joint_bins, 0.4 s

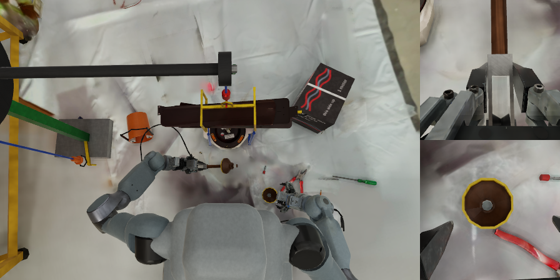R joints -113 57 36 111 -30 -2 -51, 133 -251 115, 17 38 -91, 97 -22 9, 101. L joints 52 -44 25 -72 -9 -18 45, 276 120 65, -1 -76 -64, -100 1 0, 23. Camera 127 -7 1591, 19 7 -98, 1 -100 -6

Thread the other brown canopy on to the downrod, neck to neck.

130 126 130 124 140 123 115 254 128 128 128 128 128 128 128 0
